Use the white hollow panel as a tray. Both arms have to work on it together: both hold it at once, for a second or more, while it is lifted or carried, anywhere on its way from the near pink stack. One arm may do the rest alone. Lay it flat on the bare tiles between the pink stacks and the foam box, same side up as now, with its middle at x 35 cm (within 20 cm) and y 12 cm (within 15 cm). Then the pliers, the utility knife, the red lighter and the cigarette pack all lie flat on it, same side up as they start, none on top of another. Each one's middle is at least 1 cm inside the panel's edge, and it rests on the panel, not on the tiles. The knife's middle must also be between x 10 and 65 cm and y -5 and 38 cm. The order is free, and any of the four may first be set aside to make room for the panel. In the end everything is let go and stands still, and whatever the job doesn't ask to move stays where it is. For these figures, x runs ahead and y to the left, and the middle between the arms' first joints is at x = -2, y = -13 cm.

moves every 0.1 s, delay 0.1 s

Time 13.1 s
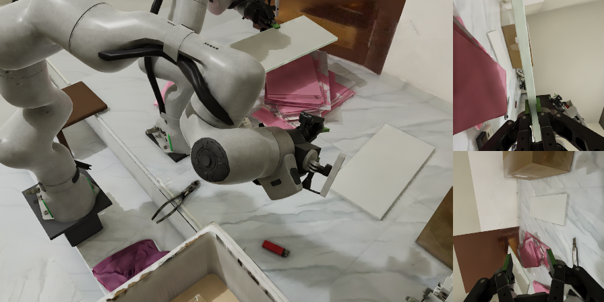C544 R555636403566544560477589460064e410581423 L555671603551508414505400494012e484604570

R527506521505498497494 L525494483498506499490
R526506521505498497494 L525495481497506498490
R525507522504497497500 L525495482498506499490
R524508522504497497500 L525495481498507499490
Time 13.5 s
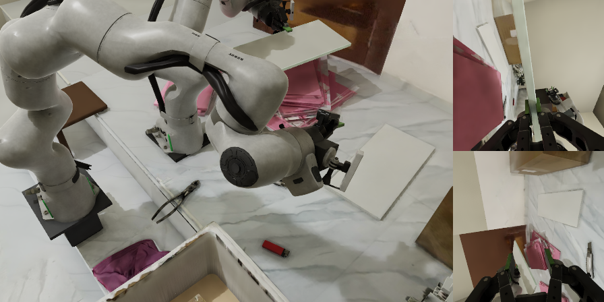C544 R565639412566538566482592466056e419585422 L566670594542505410503400496012e490606569

R525507523505498498500 L525494481498506499490
R524508523505498498500 L524495479497506499490
R523508524504498497500 L522495479498506499490
R522509524504498497500 L522495479498506499490
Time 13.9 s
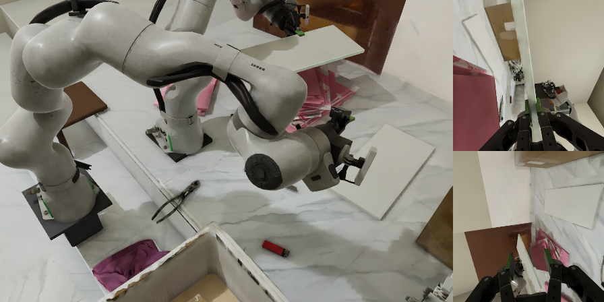C544 R574643422564531570486595471056e426591422 L576670584533503406501400498012e495608568

R521509525505499497500 L522495479498506500490
R521510525505499498494 L522495477498506500490
R520510525504498498494 L522495477499506499490
R519510526504498497495 L521494476499506499490
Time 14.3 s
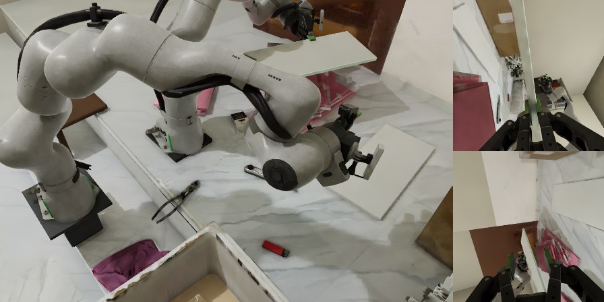C544 R582648433563524574489597477050e433597423 L585669573524502403501400499012e501610566

R519510527505498497500 L520495476498505500490
R517512527505499498500 L519495476498505500490
R517511527504499498500 L519495475498506500490
R516510527504499497500 L519494475498506500490
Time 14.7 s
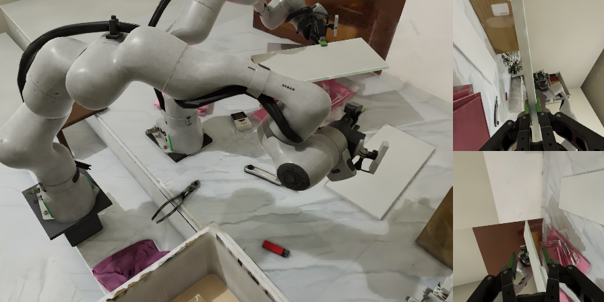C544 R589652445561517577492598484050e439603424 L593669562516500401501400500012e506612563

R515511528504498498500 L519495474498506500490
R514513528504498498495 L518495475498506500490
R513512528504498498495 L519494475499506500490
R512513529504499498495 L519495475499506499490
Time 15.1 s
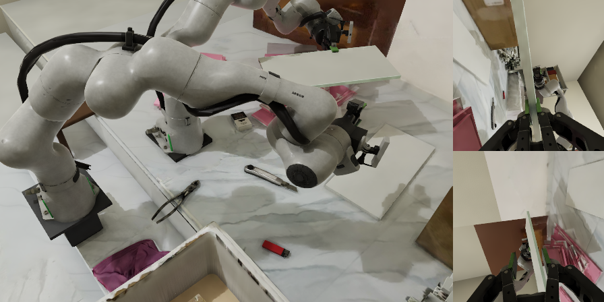C544 R594658458559511580495599490044e444610426 L601668550506499400501400501012e511614560

R511513528504499498500 L519495474498505499490
R507507516503500498500 L511495486498503500490
R506506514503499498500 L510495490499502500490
R505505514503499499500 L509494490499503500490
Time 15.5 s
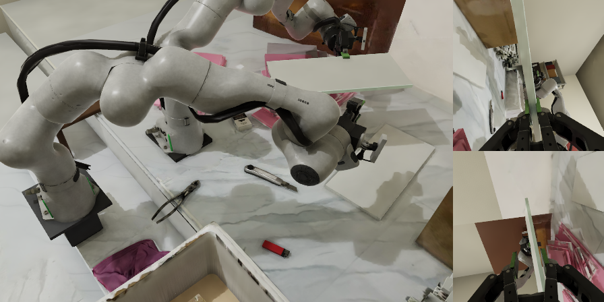C544 R597662466558506581497600494044e448616428 L606668542501498400500400502012e516618558

R505509520503499499500 L512495484498504500490
R504506511 L508497490499503500490
R503502507 L505496497499501500490
R503502507501499499500 L504493497499502500490
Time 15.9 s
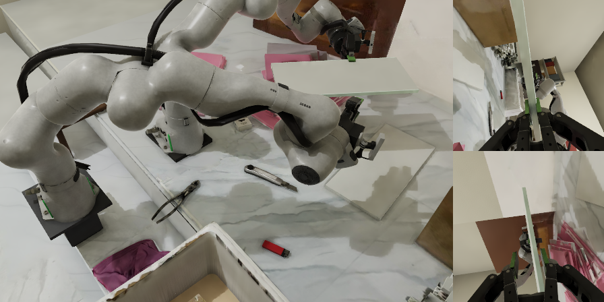C544 R598664472557503582498600497044e450620429 L610668536497498400500400502012e519620556

R503505510 L506495492
R503505508 L506496494
R502502505501500499500 L504496498499501500490
R502501506 L503494498
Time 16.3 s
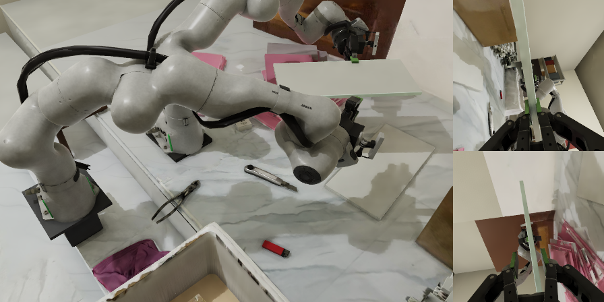C544 R598666475556502583499600498044e451622430 L612668533495497400500400503012e520621555

R502503506502500499500 L504495495499502500490
R502503506 L504496496
R502501503 L503496499
L501496502
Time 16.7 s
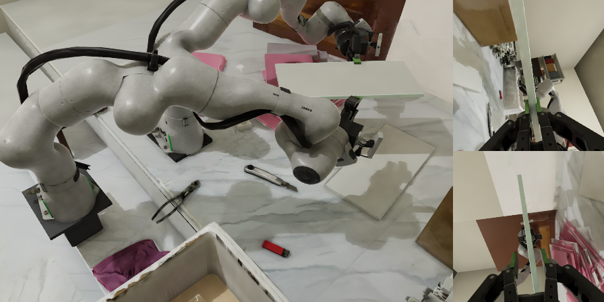C544 R599667478556500583499600500044e451623430 L613668531493497400500400503012e521622555

L500496503
L500496502
L500496501
L500498500
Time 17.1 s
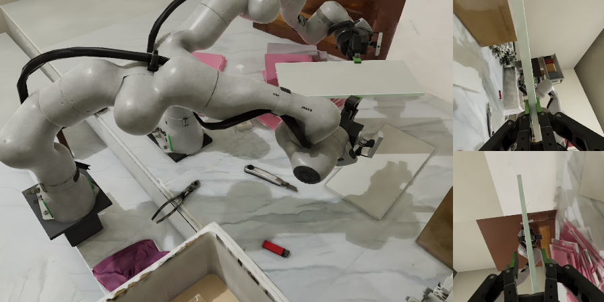C544 R599667477556500583500600500044e451623430 L613667531493497400500400503012e521622555

hold
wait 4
R500500512
R500499521
R500500524
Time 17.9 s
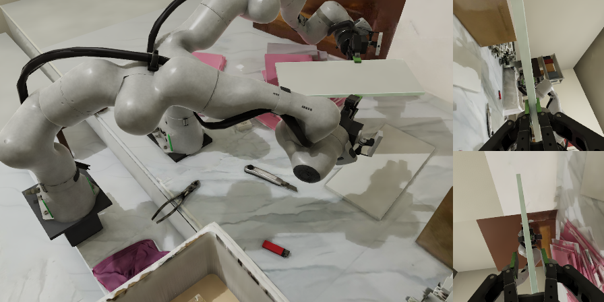C544 R599667482556500583500600500044e451624431 L613667531493497400500400503012e521623555

R500499511
R500499505
R500499507
R499499512
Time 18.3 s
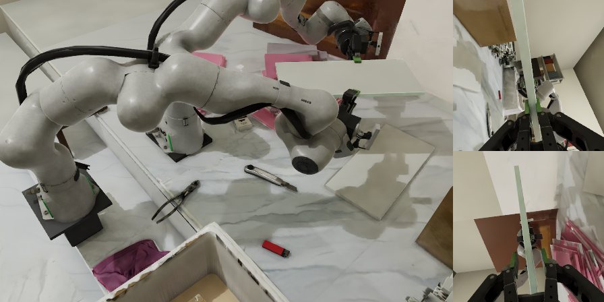C544 R599667486556500583500600500044e452624434 L613667531493497400500400503012e521623555

R500500510
R500500506
R500500506
R500500507
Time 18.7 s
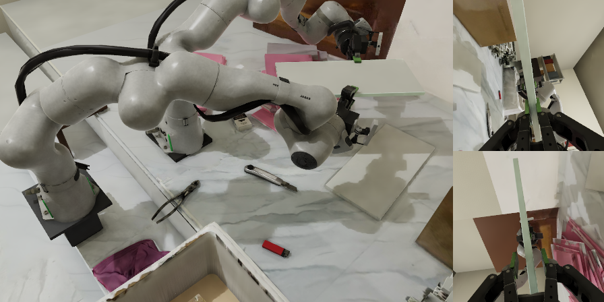C544 R599667490556500583500600500044e452624435 L613667531493497400500400503012e521623555

R500500506
R501500503
hold
R500500500500500500460
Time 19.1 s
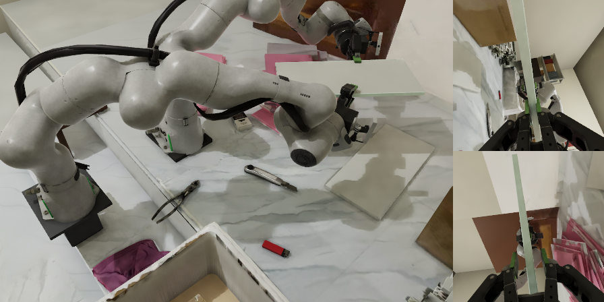C544 R599667492556500583500600500044e452624436 L613667531493497400500400503012e521623555

R500500500500500500460
R500499500500500500460
R500499500500500500469
R499500500500500500478
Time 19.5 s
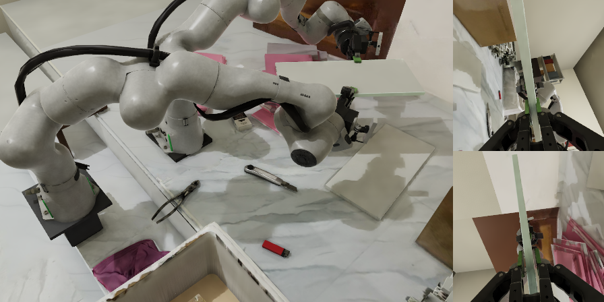C544 R599667492556500583500600500013e452624436 L613667531493497400500400503012e521623555

R499500500500500500487
R499500500500500500488
R499500500500500500488
R501503494 L502503494
R503506488 L504506488
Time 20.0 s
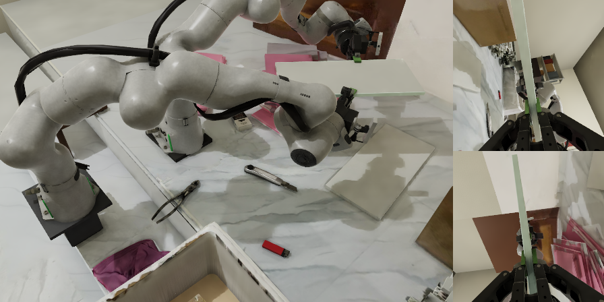C544 R599667491556500583500600500012e452624435 L613667531493496400500400504012e521622555

R504508483 L505508483
R504507484 L505507484
R504506486 L504506486
R504507486 L505506486
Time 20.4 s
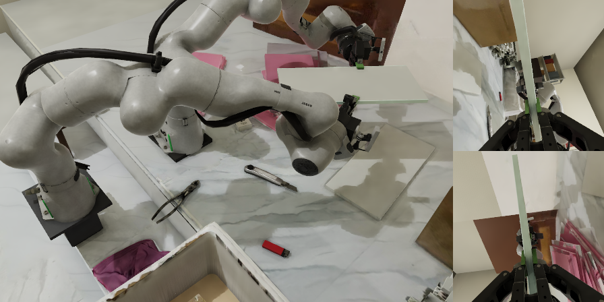C544 R601670485557500582500600500012e453627433 L615670524493497400500400503012e522622553

R504508485 L505508485
R504508485 L505507485
R504507486 L504506486
R504506486 L505506486
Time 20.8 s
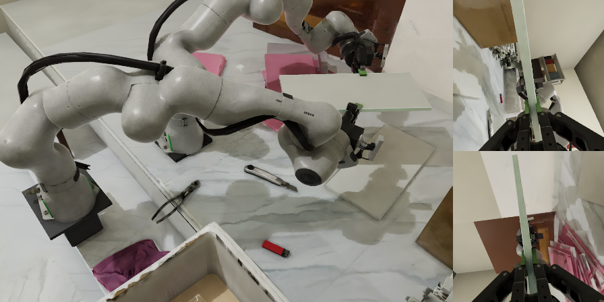C544 R602673478557500582500600500012e454631431 L616673518493497400500400503012e523621550

R504507486 L504507487
R504506488 L504506488
R503505491 L503505491
R501502496 L502502496
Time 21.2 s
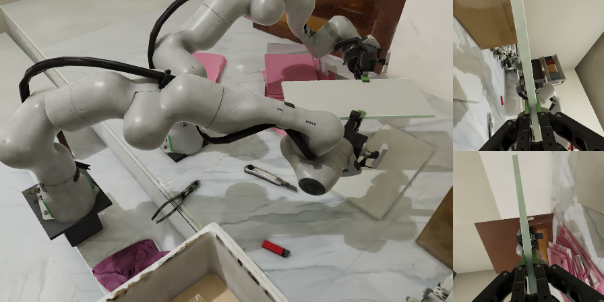C544 R604675473557500582500600500012e455634429 L618675513493497400500400503012e524621549

R501502497 L502502497
R501502496 L502502496
R502503493 L502503493
R502504493 L502504492
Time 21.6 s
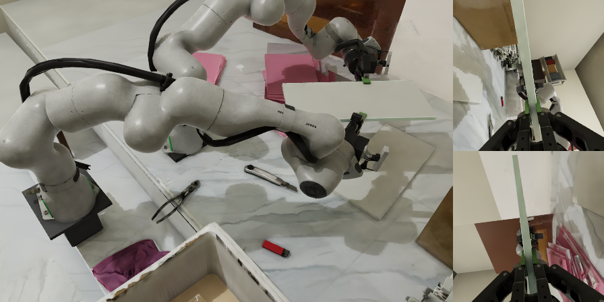C544 R604676472557500582500600500012e455636428 L618676511493497400500400503012e525621548

R501503495 L502503494
R501502498500499500526 L501501497
R500501499500499500526 L501500499
R500501500500499501526
